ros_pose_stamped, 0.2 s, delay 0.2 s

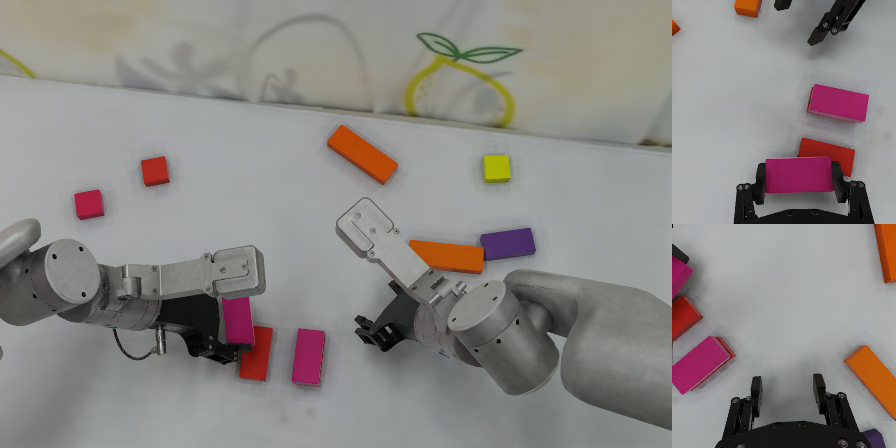R 408 -18 59, 29 39 -87, 80 -60 0, 48. L 376 145 54, 15 -55 -82, -97 -26 0, 59. Camera 157 5 1023, 33 4 -94, 12 -99 0
right_pose: {position: {x: 0.4079, y: -0.0185, z: 0.0591}, orientation: {x: -0.865, y: -0.435, z: -0.225, w: 0.111}}
right_gripper: {position: 0.0479}
left_pose: {position: {x: 0.3761, y: 0.1448, z: 0.0540}, orientation: {x: 0.758, y: -0.579, z: 0.237, w: 0.183}}
left_gripper: {position: 0.0591}

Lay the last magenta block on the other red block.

right_pose: {position: {x: 0.4315, y: -0.0455, z: 0.0610}, orientation: {x: -0.823, y: -0.503, z: -0.227, w: 0.134}}
right_gripper: {position: 0.0487}
left_pose: {position: {x: 0.3490, y: 0.1227, z: 0.0505}, orientation: {x: 0.676, y: -0.673, z: 0.211, w: 0.212}}
left_gripper: {position: 0.0482}
